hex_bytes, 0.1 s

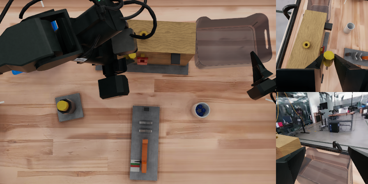R 304 687 175, -47 9 88, 88 13 46, 80. L -22 649 149, 56 82 7, 14 -1 -99, 18. Camera 858, 0 99 11, 100 0 0

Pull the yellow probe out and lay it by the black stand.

8008008008008008000007A28468217FB78780EFFF
